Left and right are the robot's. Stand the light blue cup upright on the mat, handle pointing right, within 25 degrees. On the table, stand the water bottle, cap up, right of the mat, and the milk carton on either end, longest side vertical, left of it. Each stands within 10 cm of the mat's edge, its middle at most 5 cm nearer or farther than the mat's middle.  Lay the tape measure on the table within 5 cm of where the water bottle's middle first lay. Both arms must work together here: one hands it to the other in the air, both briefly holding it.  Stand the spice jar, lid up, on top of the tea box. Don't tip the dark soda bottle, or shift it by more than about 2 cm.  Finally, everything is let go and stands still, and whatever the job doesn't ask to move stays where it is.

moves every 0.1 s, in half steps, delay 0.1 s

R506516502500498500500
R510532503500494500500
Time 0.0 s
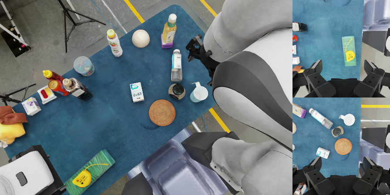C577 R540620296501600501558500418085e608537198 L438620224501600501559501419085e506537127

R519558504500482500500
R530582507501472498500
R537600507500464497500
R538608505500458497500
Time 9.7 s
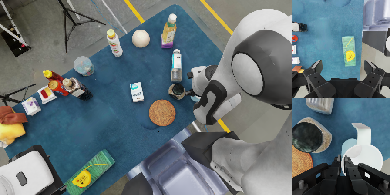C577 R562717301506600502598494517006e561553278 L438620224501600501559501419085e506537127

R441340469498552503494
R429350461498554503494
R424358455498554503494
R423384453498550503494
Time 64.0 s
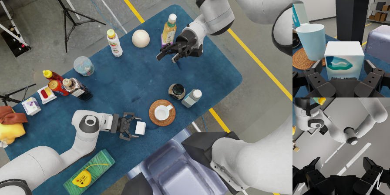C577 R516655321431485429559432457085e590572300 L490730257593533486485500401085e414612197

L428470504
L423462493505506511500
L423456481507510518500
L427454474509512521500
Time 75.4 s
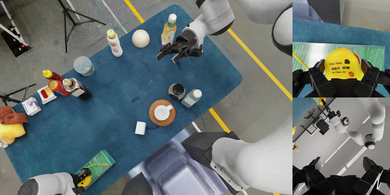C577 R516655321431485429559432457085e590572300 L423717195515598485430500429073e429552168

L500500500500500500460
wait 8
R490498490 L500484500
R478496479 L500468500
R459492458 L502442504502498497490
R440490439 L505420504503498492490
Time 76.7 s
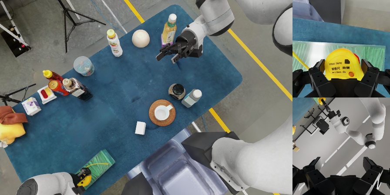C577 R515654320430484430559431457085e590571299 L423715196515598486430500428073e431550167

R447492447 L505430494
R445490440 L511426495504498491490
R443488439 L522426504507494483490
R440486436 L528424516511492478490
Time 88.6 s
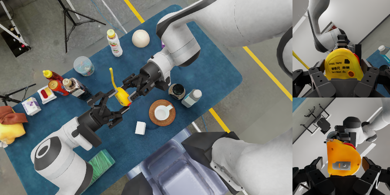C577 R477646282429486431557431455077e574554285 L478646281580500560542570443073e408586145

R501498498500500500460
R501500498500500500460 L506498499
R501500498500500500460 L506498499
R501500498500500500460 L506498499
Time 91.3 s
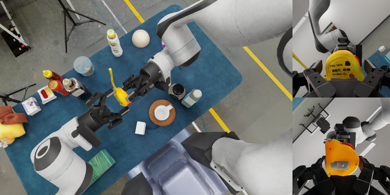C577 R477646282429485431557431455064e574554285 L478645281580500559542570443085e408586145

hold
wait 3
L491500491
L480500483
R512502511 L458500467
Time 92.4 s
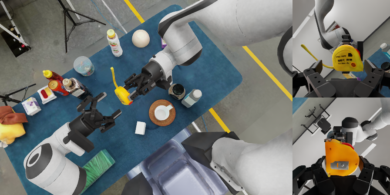C577 R480647284428488431556431454064e575554285 L469645277578497563545572447085e410585138

R563522563515498486490 L441504432493510502500
R566526563520498480490 L450504439490510503500
R562528560522498476490 L460504446490510503500
R562532560526498472490 L471504454490512503500
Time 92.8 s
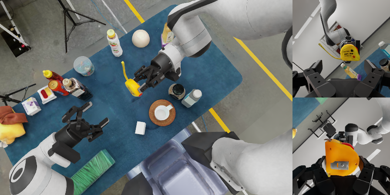C577 R489652293428498431552433447064e577554286 L458645269577496564546572448085e413582131

R564534562527498470490 L478504459490512503500
R560532556524498470490 L484504464492512501500
R562536558524498470490 L492504470492510501500
R562542558525498469490 L499504474492510501500
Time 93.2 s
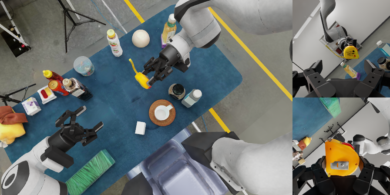C577 R497658301429516432544435438064e579551283 L454645266577497563545572448085e415579129

R558542552524498470490 L502502477492510501500
R558546552525498469490 L504502478492510501500
R557548554525498469490 L504502478492510501500
R554546552524498470490 L504502478492510501500
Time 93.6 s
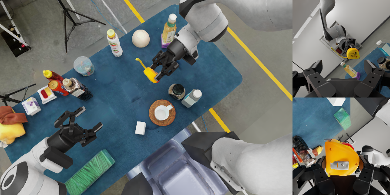C577 R506666310432535436536439429064e580550282 L454645265578497563545572448085e415579128

R554548552525498469490 L501502481493508502500
R556550553525498469490 L499502487494506501500
R553548549524498470490 L500502493
R554550552525498469490
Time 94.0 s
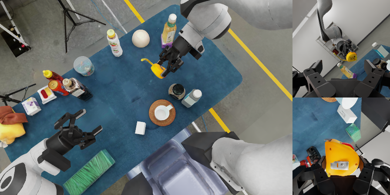C577 R514674317438552441529446421064e579550281 L454646263580499560543571444085e417576129

R556554553525500469490
R552552550522500469490 L502500504
R553554549524500468490 L502500504
R556560548524500468490 L502500504
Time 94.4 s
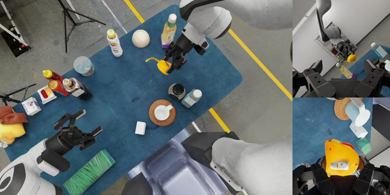C577 R521682325446567449523454414064e578550281 L454646262580500559542570443085e417575129

R551562545522500469490 L502500504
R554568542522500469490 L502500504
R555574543524500468490 L502500504
R553572539522500469490 L502498504
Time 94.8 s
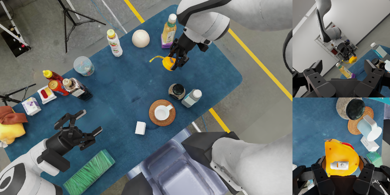C577 R528691333456580460518464409064e576551282 L454646262580500559542570443085e417575129

R553576539522500469490 L499498504
R553578539524500468490 L499498504
R552574538522500469490 L498498503
R549578538524500468490 L498498503
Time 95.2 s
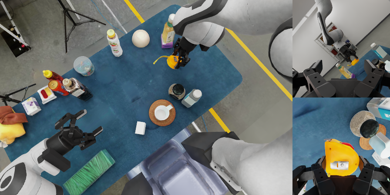C577 R535701339468590471515474405064e573554285 L455646262581500559542570443085e417575129

R549582538525500469490
R547578537525500469490
R547584534525500469490
R545586533525500469490
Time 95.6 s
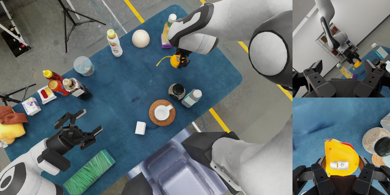C577 R541712345480597483514485402064e568559288 L454645263580499559543570443085e416576129

R542584531522500469490
R531562522516502477490
R524556522513502482490
R518548523511502485490
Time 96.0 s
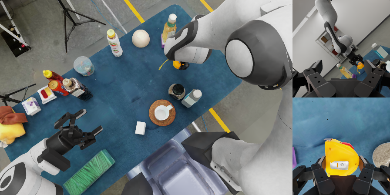C577 R546722347492599493513494401064e562566291 L454645263580499559543570443085e416576129

R518546526509502487490
R517544525509502487490
R515540523508502489490
R513534519507502490490
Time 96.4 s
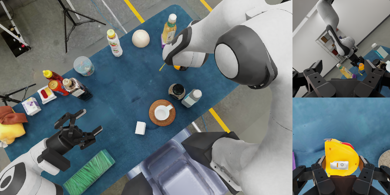C577 R547728349496600497514497401064e559570292 L454645263580499559543570443085e416576129

R511530518506502492490
R510528517505504494490
R511528515505504494490
R509528514505504494490
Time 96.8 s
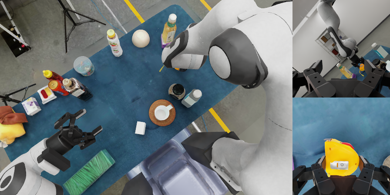C577 R547731349498600498514499401064e557573293 L454646263580499560543570443085e416576129

R508524513502502494490
R508518513502502494490
R507512515504502495490
R508508513504504495490
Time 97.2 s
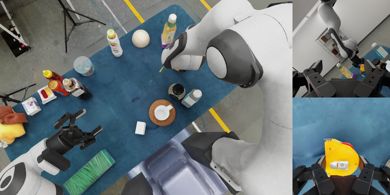C577 R548733350498600498514499401064e557575294 L454646263580499560543570443085e416576129

R508508513504504495490
R507508510
R506508509
R505506506
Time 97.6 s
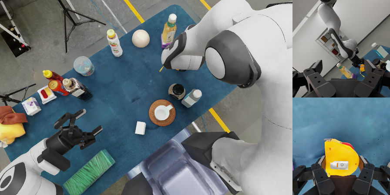C577 R548734351499600499513499401064e556576294 L454646263580499560543570443085e416576129

R502504504
hold
hold
hold
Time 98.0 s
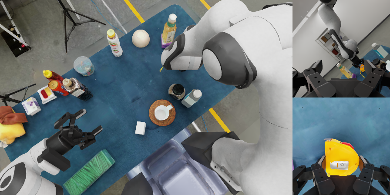C577 R548735351501600500512500401064e555577294 L454646263580499560543570443085e416576129

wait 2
R500504500
R500510500
R499512502
R499518502
R499520504
R498520503
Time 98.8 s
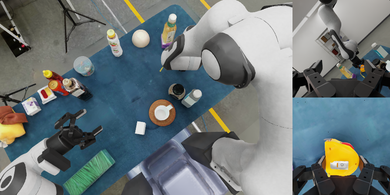C577 R549736351501600500512500401064e555578295 L454646263580499560543570443085e416576129

R496522505
R495522506
R495520506
R495520506
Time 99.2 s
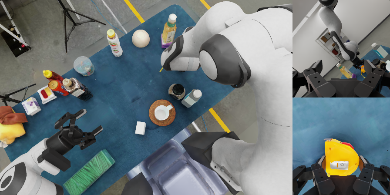C577 R549739352501600500512500401064e554580296 L454646263580499560543570443085e416576129

R495522506
R496520505
R495522504
R496522502
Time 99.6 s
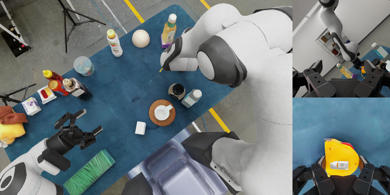C577 R549741352502600500513500401064e554583296 L454646263580499560543570443085e416576129

R500500500500500500490
hold
hold
hold
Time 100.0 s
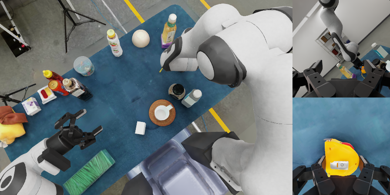C577 R549741352502600500513500401064e554583296 L454646263580499560543570443085e416576129

R500500500500500500521
R500500500500500500521
R500500500500500500521
R501500498500500500514
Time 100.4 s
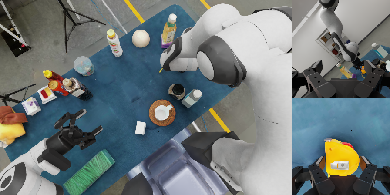C577 R549741353502600500513500401076e554583296 L454646263580499560543570443085e416576129

R501500498500500500505
hold
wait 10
R500484497 L513508509499500502500
R500470497 L524514518498500503500
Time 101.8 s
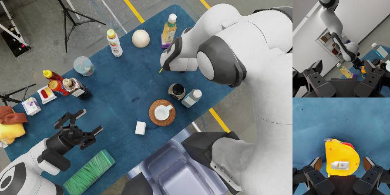C577 R549741353502600500513500401085e554583296 L454646263580499560543570443085e416576129

R500440497 L547524534493504510500
R498412496 L563532549488508516500
R498414493 L556526546489508515500
R501412491 L560530551487508518500
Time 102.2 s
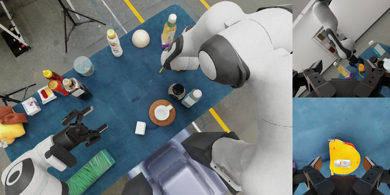C577 R549736354502600502513502401085e554579295 L460649266581506558538571441085e415576133

R507416490494500501500 L561534552483508520500
R514418491493500500500 L562538550481508523500
R527418500493500500500 L570540553477510525500
R537418510493500500500 L572542555476512527500
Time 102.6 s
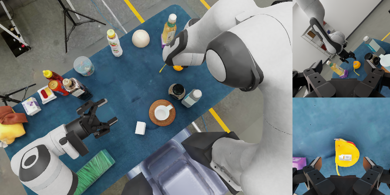C577 R550726356502600503513503401085e556571291 L469654273582518554527571435085e414574144

R544420515494500501500 L569542555473512527500
R552426523493500502500 L566542555474512528500
R559434528493500502500 L562542560474510528500
R564440532492498504500 L560540561476510527500
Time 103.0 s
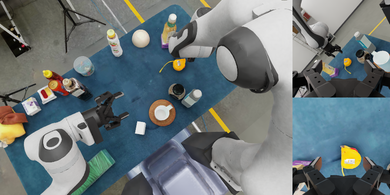C577 R557716361503600503511503401085e559565289 L481660280582534546513567427085e415569159

R569446538492496504500 L560542561474510528500
R569450545494496505500 L560546561474510528500
R565454550495494504500 L558548560476508530500
R559460548495494504500 L558550560476510530500
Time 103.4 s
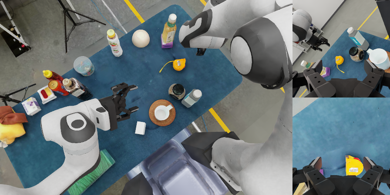C577 R569710367504600503510502401085e565562289 L492665287579549537500560420085e422563176

R550466544495494504500 L560550561476510532500
R543470539494494505500 L556548558478510531500
R532476531494494505500 L557548561478510531500
R524480525494494505500 L557546561479510532500
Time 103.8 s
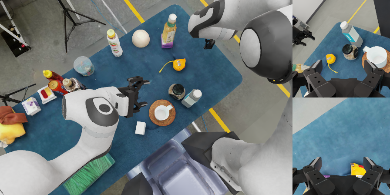C577 R578706373504600503510502401085e569562291 L502673293573563526488550414085e434559193

R517484520495494504500 L555546560479510532500
R508488513495494504500 L558546560479510532500
R501492508495494504500 L561546559478512531500
R499496504495494504500 L560544556479512529500
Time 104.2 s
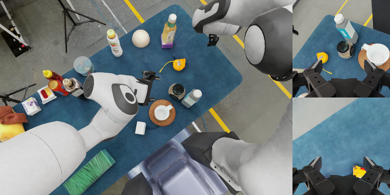C577 R581704376503600503510502401085e571562291 L512681299563576516476539411085e448558207

R498496503495494504500 L560546554477512528500
R498496503495494504500 L560550554477512528500
R499496504496496502500 L558552552477512528500
R499498504 L560562551476510527500
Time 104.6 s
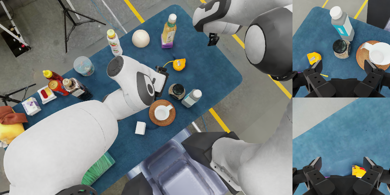C577 R581704376503600501512501401085e571562291 L521689305552586504465525410085e463561218

L561568549477510525500
L556570546478510524500
R498504499 L542558541483508520500
R498504499 L532552534487504515500
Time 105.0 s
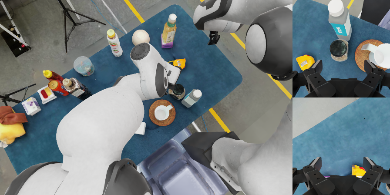C577 R581703377502600500512500401085e572562291 L529697308540591492457512410085e475567225

L525544530488504513500
L518538526489502512500
L517532525492502511500
L518526523493502510500
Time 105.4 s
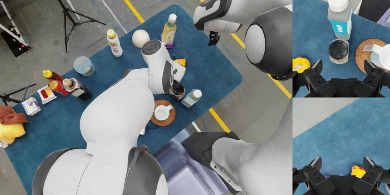C577 R581704376502600500512500401085e571562291 L533704310535593487455505411085e480573230

L517520520494502508500
L516518519494502508500
L513516517495500506500
L513518517495500506500
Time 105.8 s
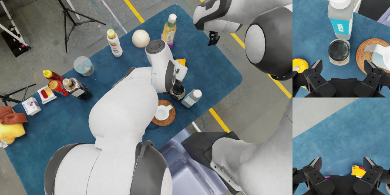C577 R581704376502600500513500401085e571562291 L534708310534593485454503411085e482577231

L512516514495500506500
L509510514495500506500
L508506516496500505500
L507500515
